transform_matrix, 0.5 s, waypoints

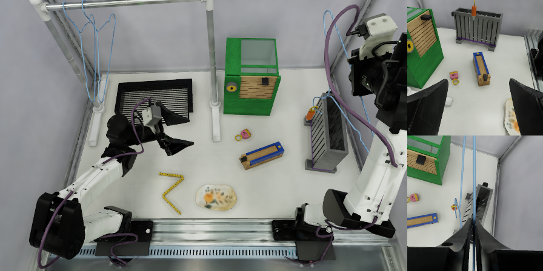R 280 -357 476, 88 0 -47, 13 -96 24, 4. L 251 70 276, 20 -98 7, -98 -19 4, 84. Camera -174 -13 980, 50 4 -87, 0 -100 -4
right matrix: 0.451 0.127 0.883 0.280 0.269 -0.963 0.002 -0.357 0.851 0.236 -0.468 0.476; gripper: 0.004
left matrix: 0.022 -0.981 0.195 0.251 0.072 -0.193 -0.978 0.070 0.997 0.036 0.067 0.276; gripper: 0.084

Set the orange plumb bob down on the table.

right matrix: 0.279 0.497 0.822 0.296 0.412 -0.835 0.365 -0.274 0.867 0.237 -0.438 0.463; gripper: 0.000
left matrix: 0.023 -0.994 0.108 0.248 -0.067 -0.110 -0.992 0.074 0.998 0.016 -0.069 0.158; gripper: 0.080
